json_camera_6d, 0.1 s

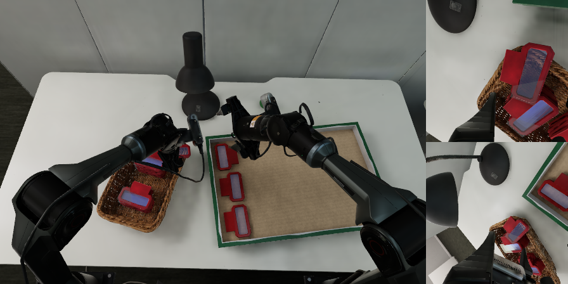R 44 -34 763, -47 -2 88, 39 89 23, 91. L -127 14 839, -9 16 98, 25 96 -13, 87. Camera 889, 1 -46 -89
{"right": {"position": [0.044, -0.034, 0.763], "rotation": [0.792, -0.448, 0.414, 0.385, 0.894, 0.231], "gripper": 0.091}, "left": {"position": [-0.127, 0.014, 0.839], "rotation": [0.963, -0.237, 0.127, 0.253, 0.959, -0.129], "gripper": 0.087}}

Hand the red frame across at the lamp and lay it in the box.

{"right": {"position": [0.044, -0.034, 0.763], "rotation": [0.792, -0.450, 0.413, 0.386, 0.893, 0.233], "gripper": 0.091}, "left": {"position": [-0.142, 0.024, 0.855], "rotation": [0.975, -0.222, 0.002, 0.206, 0.898, -0.388], "gripper": 0.088}}
